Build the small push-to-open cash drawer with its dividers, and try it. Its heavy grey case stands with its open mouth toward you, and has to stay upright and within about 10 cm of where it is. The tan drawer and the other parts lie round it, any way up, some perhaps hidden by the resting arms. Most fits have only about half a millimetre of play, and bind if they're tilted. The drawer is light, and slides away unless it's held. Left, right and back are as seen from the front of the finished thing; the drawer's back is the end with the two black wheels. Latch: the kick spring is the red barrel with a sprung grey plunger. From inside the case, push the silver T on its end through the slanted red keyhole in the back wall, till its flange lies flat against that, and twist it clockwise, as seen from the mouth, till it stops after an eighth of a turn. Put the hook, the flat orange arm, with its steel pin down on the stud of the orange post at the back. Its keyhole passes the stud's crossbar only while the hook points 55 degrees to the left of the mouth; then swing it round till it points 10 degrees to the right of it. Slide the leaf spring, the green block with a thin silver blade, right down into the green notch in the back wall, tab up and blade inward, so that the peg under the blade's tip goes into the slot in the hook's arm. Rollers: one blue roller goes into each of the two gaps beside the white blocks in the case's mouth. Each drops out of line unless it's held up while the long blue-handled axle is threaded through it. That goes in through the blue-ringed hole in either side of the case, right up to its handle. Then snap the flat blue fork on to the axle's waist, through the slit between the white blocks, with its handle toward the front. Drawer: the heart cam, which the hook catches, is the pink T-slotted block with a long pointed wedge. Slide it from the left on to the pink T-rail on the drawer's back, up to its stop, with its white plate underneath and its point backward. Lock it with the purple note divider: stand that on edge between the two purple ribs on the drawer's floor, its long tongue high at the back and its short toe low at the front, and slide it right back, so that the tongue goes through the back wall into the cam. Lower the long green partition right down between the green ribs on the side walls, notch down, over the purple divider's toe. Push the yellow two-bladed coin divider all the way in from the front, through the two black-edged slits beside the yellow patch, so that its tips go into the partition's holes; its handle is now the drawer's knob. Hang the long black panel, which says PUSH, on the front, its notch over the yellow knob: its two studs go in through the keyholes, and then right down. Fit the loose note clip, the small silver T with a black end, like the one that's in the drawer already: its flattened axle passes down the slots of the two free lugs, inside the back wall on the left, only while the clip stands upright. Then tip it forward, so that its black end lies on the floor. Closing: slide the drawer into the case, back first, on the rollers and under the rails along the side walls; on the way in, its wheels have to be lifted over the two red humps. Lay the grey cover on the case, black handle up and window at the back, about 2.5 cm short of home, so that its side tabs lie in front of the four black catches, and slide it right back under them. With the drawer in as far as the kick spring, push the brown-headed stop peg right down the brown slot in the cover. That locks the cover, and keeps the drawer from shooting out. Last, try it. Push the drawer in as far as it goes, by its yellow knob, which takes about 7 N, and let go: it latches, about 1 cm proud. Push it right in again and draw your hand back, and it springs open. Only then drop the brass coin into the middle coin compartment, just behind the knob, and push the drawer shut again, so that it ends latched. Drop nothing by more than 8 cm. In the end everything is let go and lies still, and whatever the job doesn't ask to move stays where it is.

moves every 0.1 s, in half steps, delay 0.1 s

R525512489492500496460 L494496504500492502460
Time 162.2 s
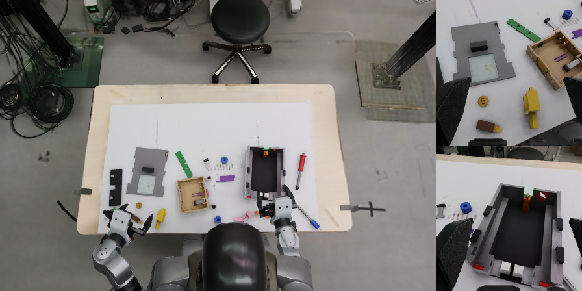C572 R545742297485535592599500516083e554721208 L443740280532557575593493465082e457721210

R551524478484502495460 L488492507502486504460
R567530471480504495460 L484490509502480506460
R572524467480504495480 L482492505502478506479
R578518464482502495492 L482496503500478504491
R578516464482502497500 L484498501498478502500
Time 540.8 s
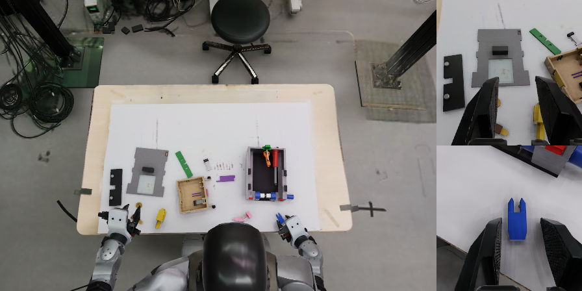C572 R559779275464565567587498549032e564720211 L439737283515556582599496485031e436680210

R494502502 L496510494492500502500
R494502502 L496510494494500502500
R496502500 L496510494494500502500
L496512492494500502500
L496512492494500502500
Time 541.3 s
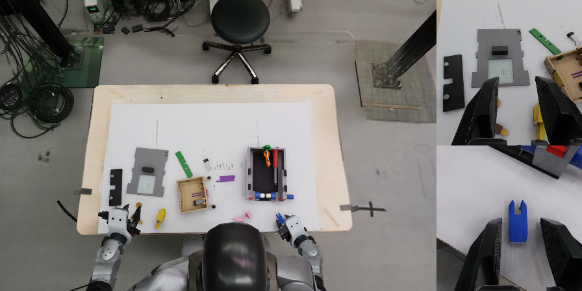C572 R558779275464565567587498549032e564720211 L439737283515556582599496484031e436680210

L496512492494500502500
L494510494492500502500
L494510494492500504500
L494510494494500504500
L496510494494500502500
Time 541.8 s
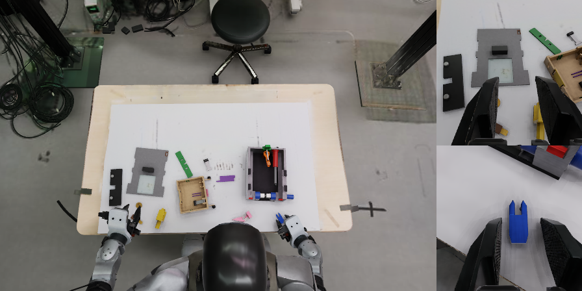C572 R558779276464565567587498549032e564720211 L439737283515556582599496484031e436680210

L496510492494500502500
L496510492492500502500
L496510492492500502500
L496510494494500502500
R498502500 L496510494494500502500
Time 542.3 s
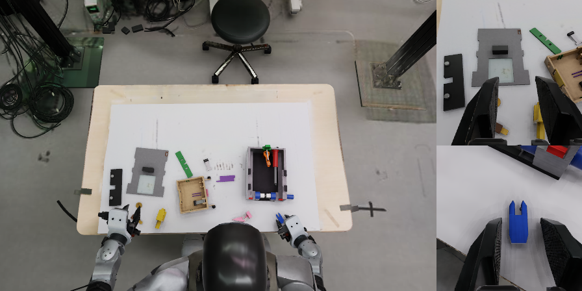C572 R558779276464565567587498549032e564720211 L439737282515556582599496485031e436680210

R498504500500502498500 L496512494494500502500
L496512492492500502500
L494512492492500502500
R500502496 L494510494494500504500
R500502496 L494510494494500504500
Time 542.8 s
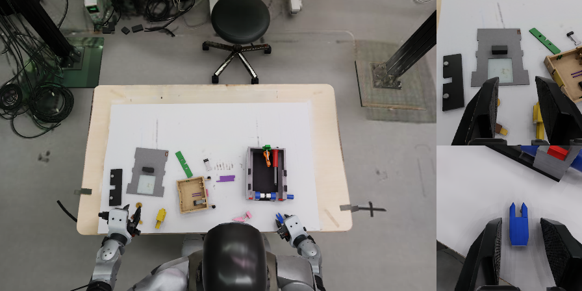C572 R558779276464565567587497549032e564720211 L439737282515556582599496485031e436680210

L494510494494500504500
R500502496 L494510494494500502500
L494510494494500502500
R500502496 L496510494494500502500
R500502496 L496510494494500502500
R500502496 L496510494494500502500
R500502496 L496510494494500502500
R500502496 L496510494494500502500
R500502496 L496510494494500502500
L496510492494500502500
R500502496 L496508494
L498504496
R500502498500500500468 L498504498
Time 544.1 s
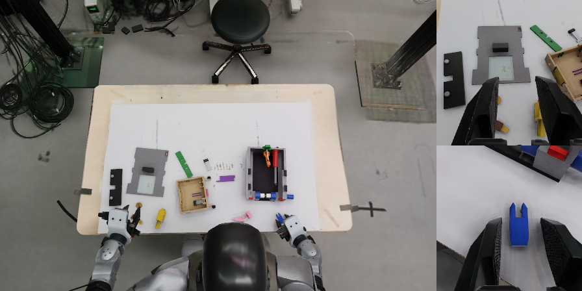C572 R558779276464565567587497549032e564720211 L438738282515557581599496484031e436680210

R500502498500500500468
R506502500500502498482
R508502500500502498485
R508502500500502498485
R508502500500502498485
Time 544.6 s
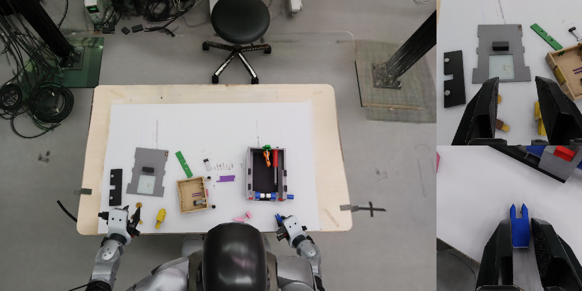C572 R557779276463564567587498550015e564720211 L438739282515558580599496484031e436679211

R508502500
R508502500
R508502500
R506502500
R506502500
R506502500
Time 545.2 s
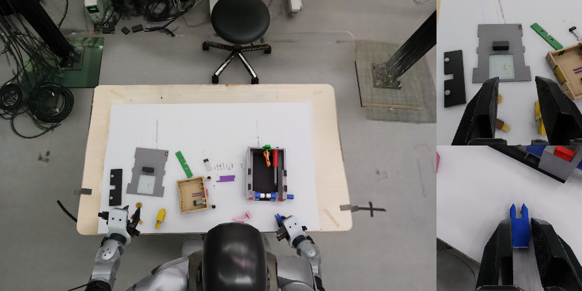C572 R557779276463564567587498550015e564720210 L438739282515558580599496484031e436680211

R506502500
R506502500
R506502500
R506500500
R506500500
R506500500
R506502500
R504486500 L521498523499502488493
R500472500500500500490 L540496546497504474493
R498466502 L540496544497504474500
R475450519512490505490 L544500538497502472500
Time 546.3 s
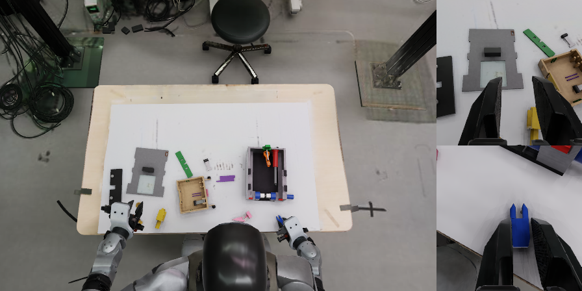C572 R558779274465567565588498548015e564719209 L442738287521557579598489482025e434680215

R454434534521482511490 L550502540496504468500
R451440530521482511490 L548500536497504472500
R441442531521480513490 L543508524493502472500
R434442535523478515490 L549508524495506470500
R434444535523476515490 L549508524495506472500
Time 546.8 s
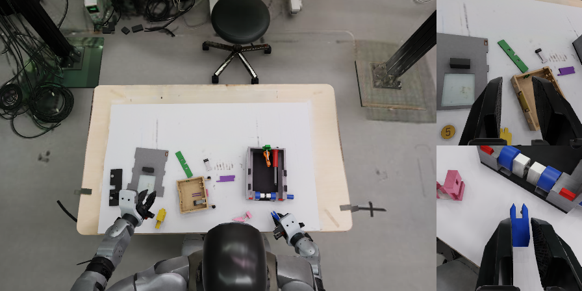C572 R551770278456560567583498556015e564718208 L452738295535553577593469479025e431683223

R432442535525474517490 L551512516493506472500
R428442535527474517490 L559512515493508470500
R434444533525476515490 L555510513493510474500
R430446533525476517490 L556520503489512475500
R424444534527472517490 L564518503489514473500e506560508
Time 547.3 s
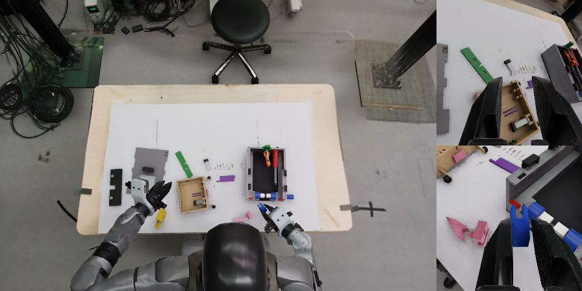C572 R538762284442548566574497568015e564720212 L464738301550545574582450474025e430690230

R433450529525476515490 L558512505493512476500e506556508
R433454525523476515490 L560512499491516476500
R425452530525474517490 L566508499493518476500
R433456525523476515490 L560506499495516478500
R433458523523474515490 L564508493495516478500
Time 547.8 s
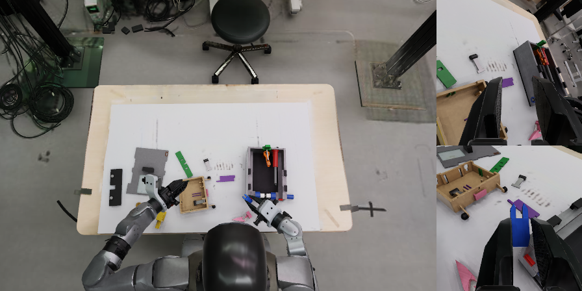C572 R525755290428533561562494578015e564725219 L478740303565536567568432471025e432701233

R433460523525474515490 L566508489495518478500
R435460523525476515490 L563506487497518480500
R447466515521480513490 L551506484497516486500e518534505
R455470512517482511490 L543504484499514488500e516530501
R461472512517484511490 L537500486502512490500
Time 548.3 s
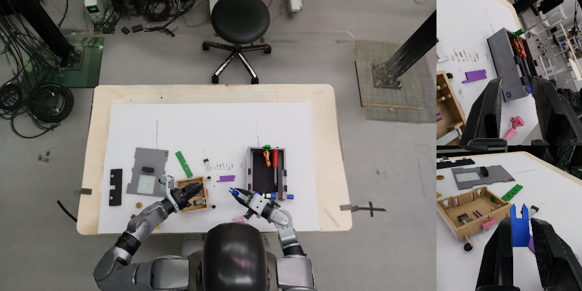C572 R514751295418522553552489585015e561728227 L490743300576528559553421469025e435710235

R466472510514486509490 L528498491502510494500
R472472507514490509490 L528498491502510494500
R474472507512490507490 L524496493502508494500
R476472507512490507490 L522496493502508496500
R476472505512490507490 L520494493502508496500
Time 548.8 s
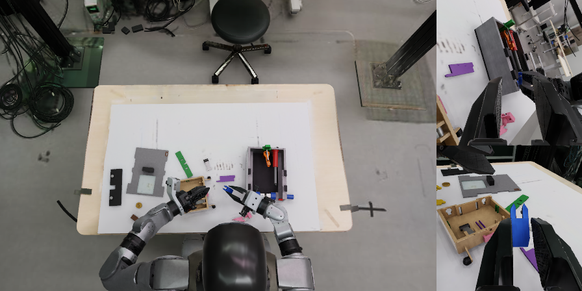C572 R510751296414517548547488587015e560729232 L495744298580525555547418468025e437713235

R478472505512492507490 L520494493504508496500
R478472505514492507490 L520494495504506494500
R480472505512492507490 L518494497504506496500
R484474503512492505490 L512492499504504498500
R486474503510494506490 L510490500
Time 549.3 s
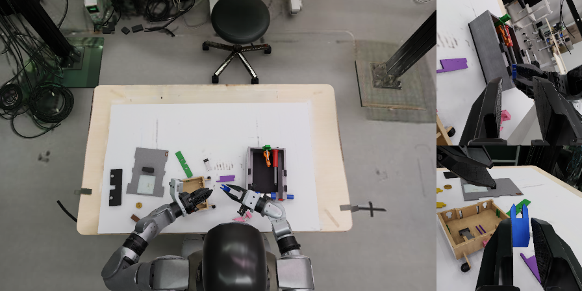C572 R508750297413515547545486588015e559730234 L497745296582523553544417467025e438714235

R488474503510494506490 L508490500
R488474503510496506490 L508490500
R488474503510496506490 L508490500
R488472503510496506490 L508490500
R488472503510494506490 L508490500
R488472503510494506490 L508492500
R488474503510494506490 L506494502
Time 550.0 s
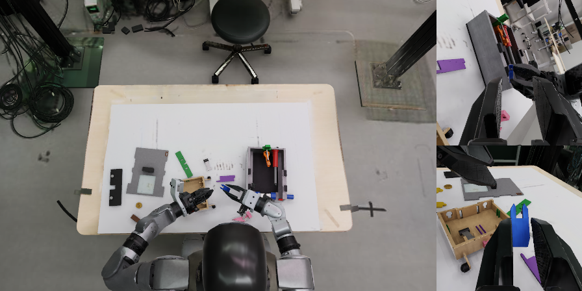C572 R507751297413515546545486588015e559730234 L498744296582522552544417466025e438714235

R488472503510496506490 L502496502
R488472503510496506490
R488472503510496506490
R488474501510496506490
R488474501510496506490
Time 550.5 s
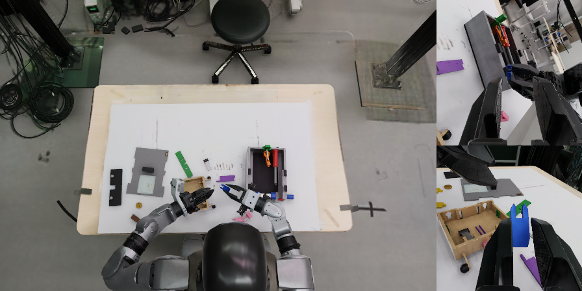C572 R507750297413515546544486588015e559730234 L498744296583522552543417466025e438714235

R492478502508496506490
R492480502506496506490
R492482502506496504490
R494482502506496504490
R494482502506498504490
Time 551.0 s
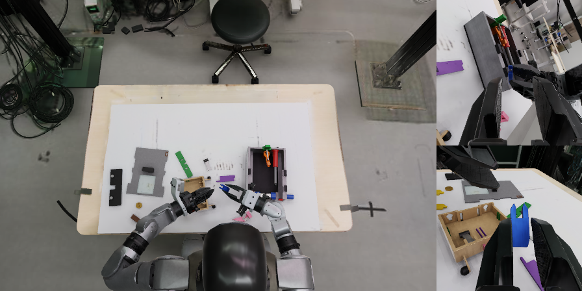C572 R507749297412514546544485589015e559730234 L498743297583521552543417465025e438715236

R492482502506498506490 L508506502498502500500
R492482502506498506490 L512512503
R494482502506496504490 L514516505496502498500
R494482502506496504490 L508514502
R494482502506498504490 L506512502496502500500
R494482502506498506490 L508510502
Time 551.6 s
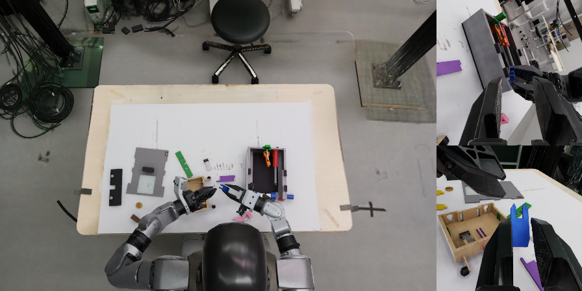C572 R507749297412514546544485589015e559730234 L501745297584522550542416465025e439716237

R494482502506498506490 L510510502496502498500
R494484502506498504490 L510512502
R494482502506498504490 L508512502496502498500
R494482502506496504490 L506508502
R494482500506496504490 L502506500
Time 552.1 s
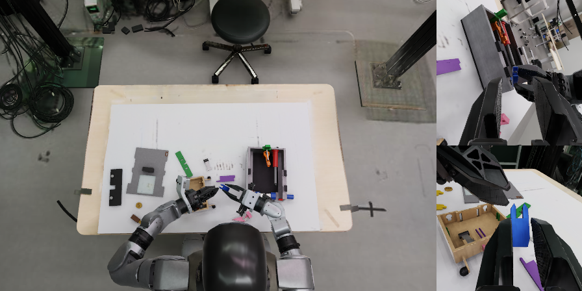C572 R507749297412514546544485588015e559730234 L502747298584522549542416466025e440718239

R494482500504496504490
R494484502506498504490
R494484502506498504490
R494484502506498504490
R494484500506498504490
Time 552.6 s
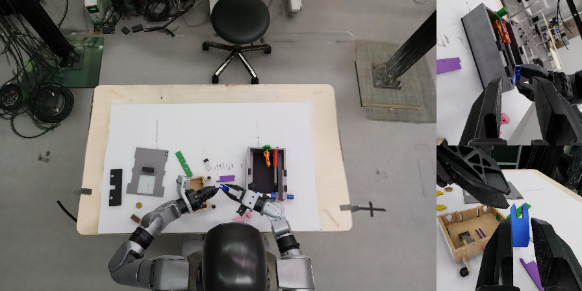C572 R507749297412514546544485589015e559730234 L503747298585522549541415466025e441718239

R494484500506496504490
R494484500506496504490
R494484500506496504490
R494484502504498504490
R494484502506498504490
R496486502504498504490
R496486502504498504490
R496486502504498504490
R496486502
R496486502
R496488502
R496486502
R496486502
R496488502
R496488502
R496488502
R496488502 L508500504
R496488502 L512500509
R498490500 L514502509500498502500
